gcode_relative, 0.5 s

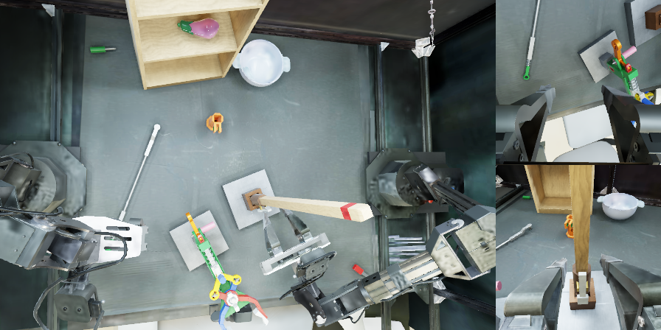R -64 -40 167, 91 34 -25, 35 -94 1, 34. L -82 258 221, -11 -35 -93, -3 -93 35, 51. Camera -4 200 850, 6 -26 -96, -1 -97 26

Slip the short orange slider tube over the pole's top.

T1 G91 G1 X-8.4 Y-3.2 Z1.5 A0.0 B0.0 C0.0 S35.1
T2 G91 G1 X38.7 Y-49.6 Z-8.1 A6.3 B5.1 C40.9 S51.0
